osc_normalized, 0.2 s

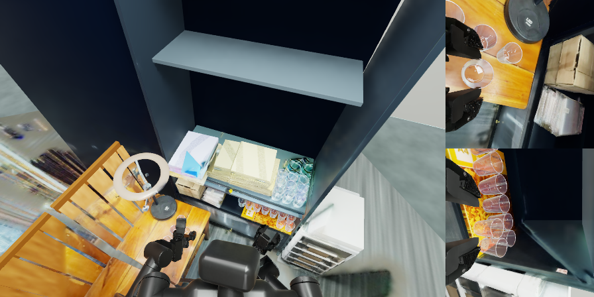R 409 -264 108, 74 -58 -35, -62 -79 0, 53. L 385 229 102, 59 -2 -81, -5 -100 -1, 49. Camera -48 33 1397, 63 0 -78, 2 -100 2

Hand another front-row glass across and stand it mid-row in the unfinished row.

[0.042, -0.078, -0.011, 0.001, 0.004, -0.054, -0.31, -0.021, 0.061, -0.122, 0.001, 0.008, 0.060, 0.08]
